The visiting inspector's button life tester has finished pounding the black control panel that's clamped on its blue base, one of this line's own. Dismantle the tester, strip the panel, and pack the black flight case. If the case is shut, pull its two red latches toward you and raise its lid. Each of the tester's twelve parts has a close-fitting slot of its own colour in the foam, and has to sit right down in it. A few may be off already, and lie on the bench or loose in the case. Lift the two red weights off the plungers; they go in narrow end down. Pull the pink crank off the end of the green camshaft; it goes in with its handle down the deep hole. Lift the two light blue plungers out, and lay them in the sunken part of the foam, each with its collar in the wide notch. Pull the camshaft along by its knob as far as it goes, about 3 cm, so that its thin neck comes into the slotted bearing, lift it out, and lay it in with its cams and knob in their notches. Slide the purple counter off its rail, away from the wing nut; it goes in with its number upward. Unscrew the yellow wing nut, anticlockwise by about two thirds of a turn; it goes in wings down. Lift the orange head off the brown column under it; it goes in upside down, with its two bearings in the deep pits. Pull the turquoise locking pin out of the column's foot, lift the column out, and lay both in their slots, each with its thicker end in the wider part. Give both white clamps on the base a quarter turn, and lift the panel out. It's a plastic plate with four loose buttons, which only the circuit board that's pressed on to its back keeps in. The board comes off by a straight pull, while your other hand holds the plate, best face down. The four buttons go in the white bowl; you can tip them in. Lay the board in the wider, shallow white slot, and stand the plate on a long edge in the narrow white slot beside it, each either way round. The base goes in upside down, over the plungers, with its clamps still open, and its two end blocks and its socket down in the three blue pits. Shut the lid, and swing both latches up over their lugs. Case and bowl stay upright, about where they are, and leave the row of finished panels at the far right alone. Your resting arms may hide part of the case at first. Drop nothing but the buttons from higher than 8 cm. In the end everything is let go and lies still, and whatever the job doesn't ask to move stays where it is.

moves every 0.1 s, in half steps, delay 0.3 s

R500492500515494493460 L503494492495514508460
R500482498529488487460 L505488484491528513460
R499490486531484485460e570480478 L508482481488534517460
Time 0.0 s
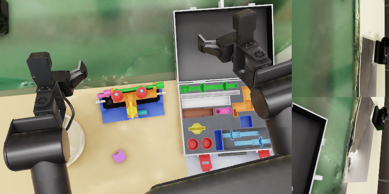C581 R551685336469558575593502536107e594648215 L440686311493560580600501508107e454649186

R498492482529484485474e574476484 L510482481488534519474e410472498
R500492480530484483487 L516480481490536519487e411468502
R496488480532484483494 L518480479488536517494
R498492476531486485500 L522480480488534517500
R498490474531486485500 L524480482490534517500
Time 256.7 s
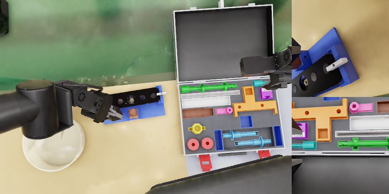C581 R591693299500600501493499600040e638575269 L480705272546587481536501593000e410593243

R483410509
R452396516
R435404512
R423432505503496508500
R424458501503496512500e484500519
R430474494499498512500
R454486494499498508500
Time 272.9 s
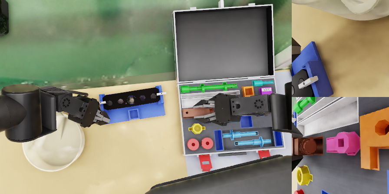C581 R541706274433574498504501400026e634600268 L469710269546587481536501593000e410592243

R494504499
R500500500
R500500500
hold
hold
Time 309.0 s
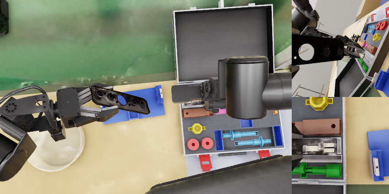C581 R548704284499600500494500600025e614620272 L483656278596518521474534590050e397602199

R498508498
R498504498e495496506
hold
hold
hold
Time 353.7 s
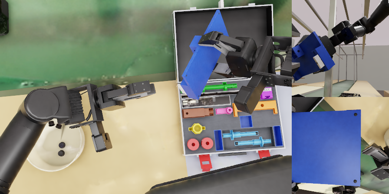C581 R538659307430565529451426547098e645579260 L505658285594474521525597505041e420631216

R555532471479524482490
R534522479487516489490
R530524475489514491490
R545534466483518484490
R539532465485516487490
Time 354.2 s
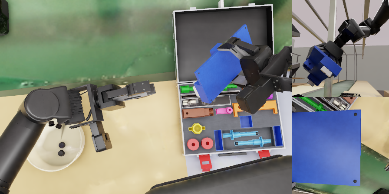C581 R552666302448580530453443568098e648580252 L505658285594474521525597505041e420631216

R533530463487516489490
R540538457483518486490
R536536457483516488490
R534536457485516489490
R536540451485516487490
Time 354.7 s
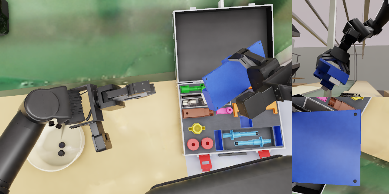C581 R563675293464589526460460582098e649581250 L505658285594474521525597505041e420631216

R532538451485514487490
R531538448485516487490
R531542447483516486490
R527542444483514486490e488518521
R525540448485514487490e486524523
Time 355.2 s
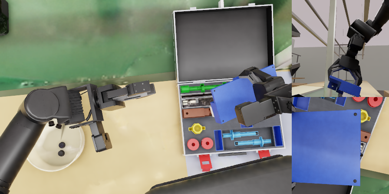C581 R571683284477595520470473591098e648583252 L505658285594474521525597505041e420631216

R523542440485516487490
R523540442485514487490
R513526467491508493490
R508522473493508493490
R508522473493508493490
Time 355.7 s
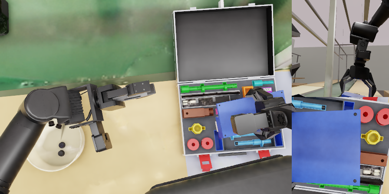C581 R579694269491599509482490598098e644587259 L505658285594474521525597505041e420631216

R507522470493506493490
R508518477494506495490
R506514480494504495490
R505512484494504495490
R503510486496504498490
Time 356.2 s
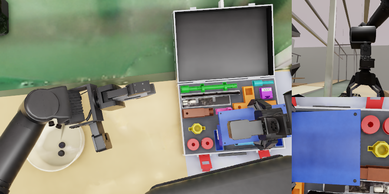C581 R580698264496600504487495599098e642590262 L505658285594474521525597505041e420631216

R505510488496504498490
R505510484496504496490
R503510486
R501508490
R503504494496500500460
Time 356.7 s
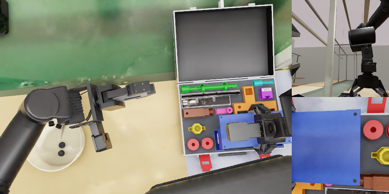C581 R581700260499600501491499600094e641592263 L505658285594474521525597505041e420631216

R502504496498500500460
R502502498500500500460
R500500500500500500460
R500500500500500500472
R500500500500500500487
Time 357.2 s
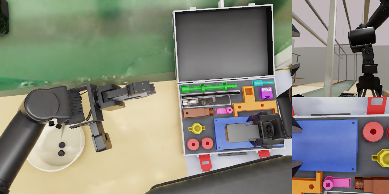C581 R581700260499600501491499600029e640593263 L505658285594474521525597505041e420631216

hold
hold
R495488506504514504524
R491476511507530509524
R482472524507536511519
R475472536507536509505
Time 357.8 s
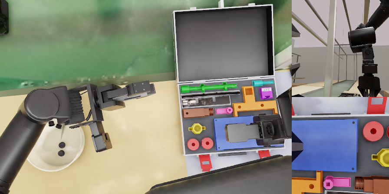C581 R581700260498600502495498600005e641593263 L505658285594474521525597505041e420631216

R465474551509534509500
R461476557509532509500
R472486540505520507500
R472488542505518507500
R464484549505524507500
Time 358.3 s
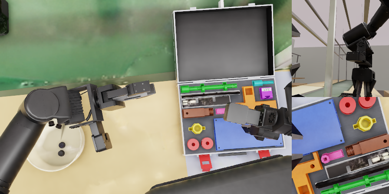C581 R574692269491599510527492596024e642591261 L505658285594474521525597505041e420631216

R463484553507522507500
R461488553505520507500
R459488557505522507500
R454486562507522507500
R455488560505522507500e476522520
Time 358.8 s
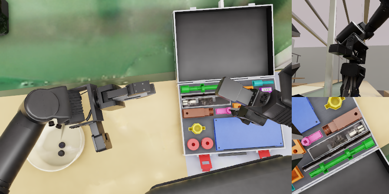C581 R564689281488598517547491588024e638593266 L505658285594474521525597505041e420631216

R455490560505522507500e474526520
R455492556505524507500
R473496532504514504500
R473496536504512504500
R464496549504520504500
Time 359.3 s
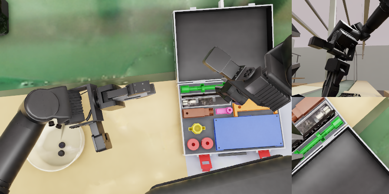C581 R554686295487596524563489577024e633596271 L505658285594474521525597505041e420631216

R453494560505522507500
R471496538504512504500
R473496538504514504500
R463496551503522506500
R455496558505524507500
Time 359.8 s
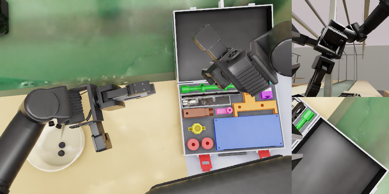C581 R546685305487595529573489567024e626599276 L505658285594474521525597505041e420631216

R457500556505524507500
R455502556505524508500e461534511
R462504549505522507500e465532507
R462506547503526508500
R464508547503526508500
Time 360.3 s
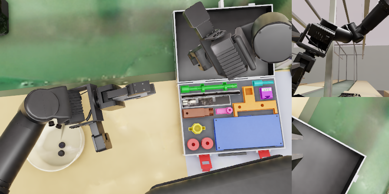C581 R535683321489592537587491548024e618604280 L505658285594474521525597505041e420631216

R470506540505522507500
R477510528504520504500
R482512524504520504500
R484510523504516504500
R488510517502514504500
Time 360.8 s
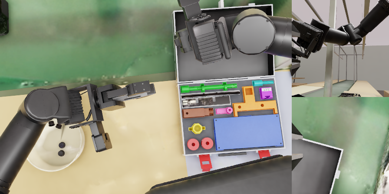C581 R528684332492590543596495528024e610610282 L505658285594474521525597505041e420631216

R493506511502508502500
R495508508502508502500
R495510510502512504500
R495512508502514504500
R495512508504514502500
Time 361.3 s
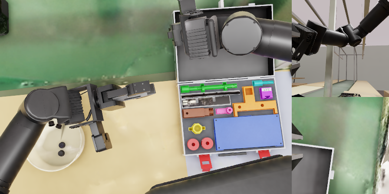C581 R525686335493589546598498519024e606613282 L505658285594474521525597505041e420631216

R495512508504514504500
R498510504500508502500
R500506500
hold
hold
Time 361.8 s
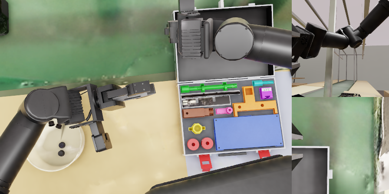C581 R524688338496587548600500508024e604615281 L505658285594474521525597505041e420631216

hold
R499518508
R498532518
R498540520500502500500
R498542518
R499540516
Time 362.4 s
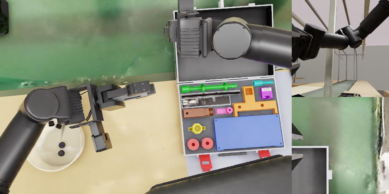C581 R524691341496587548600501507024e601617281 L505658285594474521525597505041e420631216

R501538514
R499536514
R499536514
R499522508
R502510500
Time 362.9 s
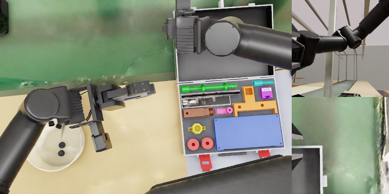C581 R524700345496587549600501507024e597618281 L505658285594474521525597505041e420631216

R500504498500498500477
R500504498500498500477
R500504498500500500487
hold
hold
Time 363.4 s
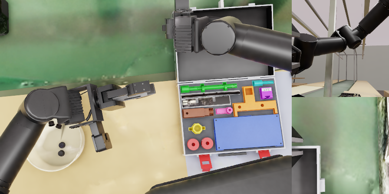C581 R524702346496587548600500507004e595619281 L505658285594474521525597505041e420631216

hold
R501476492516500501497
R501450488530500503497
R502440478534500503497
R502440476536500503497e539520469
R502444472536500503497e533522467
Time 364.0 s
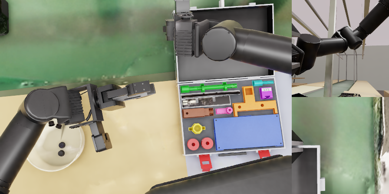C581 R524696345496579561600500507004e599621279 L505658285594474521525597505041e420631216

R503446468534500503497
R503448464534500503497
R501450462534500503497
R502454458534500503497
R504456456536500503497
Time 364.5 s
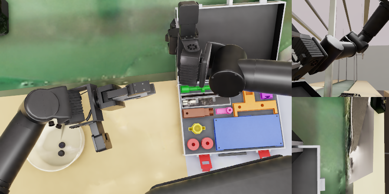C581 R524683339494558582600500507004e606624272 L505658285594474521525597505041e420631216

R504458452534500503497e509530461
R502462450534500503497e508532455
R505466448534502503497
R505470448534502503497
R505474446534500503497
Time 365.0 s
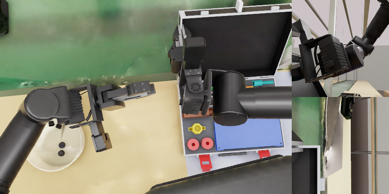C581 R525671328493528596600500508004e609630265 L505658285594474521525597505041e420631216

R505476444534500503497e497538438
R503488466520500502497e501530448
R503500490
hold
hold
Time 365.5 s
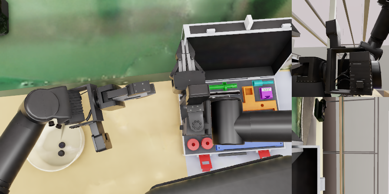C581 R526665316492499600600500508004e609636256 L505658285594474521525597505041e420631216

R500500500500502500517
R500500500500502500517
R500500500500500500514
hold
hold
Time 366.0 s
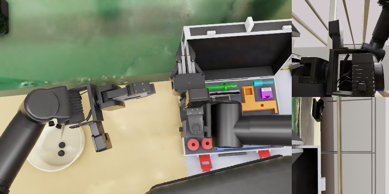C581 R526665315493500600600501507016e609637254 L505658285594474521525597505041e420631216

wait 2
R502496472
R505492448
R503498440e515516447
R502466452e525510444
R508436459
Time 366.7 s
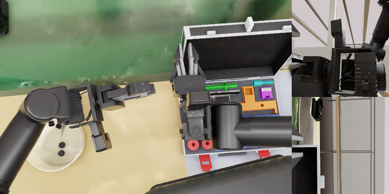C581 R526663311493499600600501507020e610637252 L505658285594474521525597505041e420631216

R504448478
R503482494e507502487
Re501504488
hold
hold
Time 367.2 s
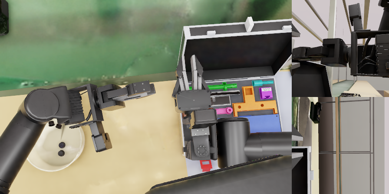C581 R527655303493499600600500507020e614638245 L505658285594474521525597505041e420631216

hold
R507476515497500510500 L490490525499502512460
R515452531496500518500 L478480548496504524460
R519446538498500518500e520494482 L471472558500502522472
R529452535499500516500e527494468 L485472561500502522492
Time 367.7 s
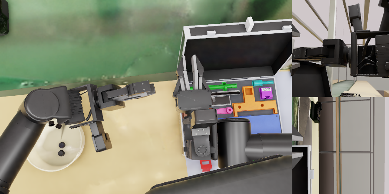C581 R527654304493501600600503507020e616637244 L505658286595478520522597503029e420630218

R544460528495504514500 L498472564498502524500
R548458528497502514500 L502462568500502522500
R546456526499500514500 L510464567500504522500
R550460525499500512500e542474480 L518466568500504522500
R550460523499500512500e540474473 L522464568500504520500
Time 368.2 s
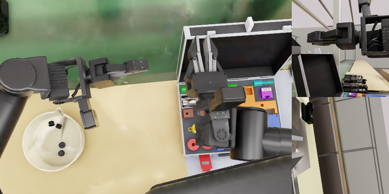C581 R535641312493503600598518507020e623634241 L501652301598499518501600500000e419624229

R559466517497502512500 L526466565498504520500
R559464515497500512500 L530468565498502520500
R559464513497500512500 L535468563500504520500
R562470505499500514500e546450484 L539472562500504522500
R562476497499500514500e546446480 L543472560498504524500
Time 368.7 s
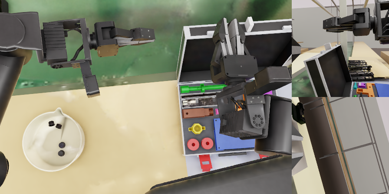C581 R548632318492504600595530506020e633625239 L507645318597518516482598498000e425616245

R563482494495500514500 L543472556498504524500
R555494473494500518500 L545478554500504524500
R548510452496500518500 L550484549498504526500
R536522451495498516500 L545488538498504524500
R518518474495498506500 L546498526498506526500
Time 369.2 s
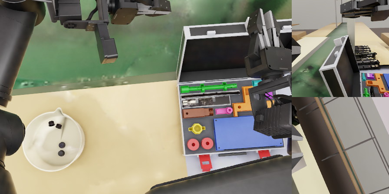C581 R564625317492505600590544505020e643612237 L516640332591539512461592496000e438605260

R505508492 L543512516497504530500
L537508509498504522500
L522512498499504514500e521482508
L513518491499502514500
L505526486499502514500
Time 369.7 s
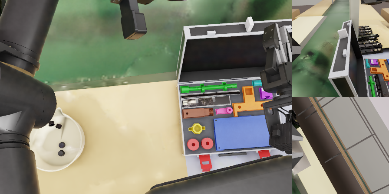C581 R568627311491507599587550504020e647607235 L527641338581558507442581495000e453595269

L505518486499502508500
L505518488499502508500
L507516491497500508500
L507516491497500506500
L507514489499502506500
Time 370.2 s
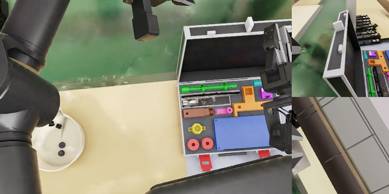C581 R568628311491507599587550504020e647607235 L529645336575566506434575496000e455594270

L503512492499502506500
L501506494
L500504498e494492501
Le496492502
L496504502
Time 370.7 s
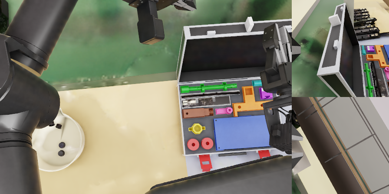C581 R568628310491507599587550505020e647607235 L530647334572569505431572496000e455595269

hold
hold
hold
hold
hold
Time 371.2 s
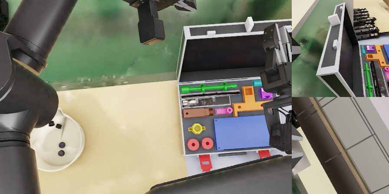C581 R568628310491507599587550505020e647607235 L530647334572569505431572496000e455594270

hold
hold
L500528500
L500558500
L503574492
L505574490
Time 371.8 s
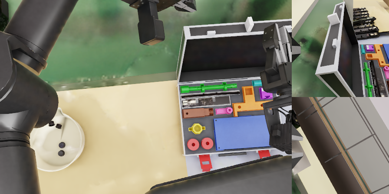C581 R568628310491507599587550505020e647607235 L530649335572569506431572496000e456595270

L505548484
L506520476
L505500468
L501496462
L504490456
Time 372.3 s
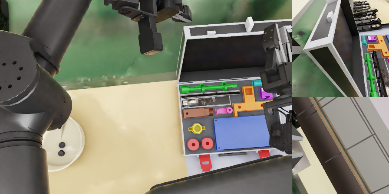C581 R568628310491507599587550505020e647607235 L530662332571570505430572496000e455599268

L504486452
L506482436
L507484424e431516464
L507486422e439514464
L507492420
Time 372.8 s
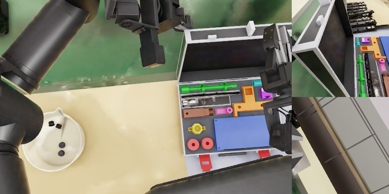C581 R568628310491507599587550505020e647607235 L531658323571570506430571495000e442604262

L507496418
L507498418
L507504416
L507510416
L507514418
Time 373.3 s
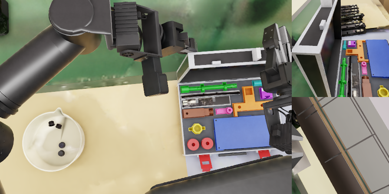C581 R568628310491507599587550505020e647607235 L532655306572569507431572495000e429608253

L507520418
L507524418
L507528418
L505534422
L505540422
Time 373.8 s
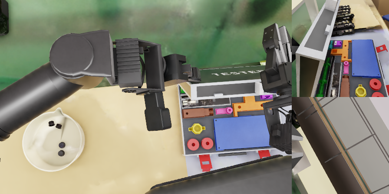C581 R568628310491507599587550505020e647607235 L534658287572569507431572496000e422614243

L505540426
L506544430
L506548432
L506548434
L503554440
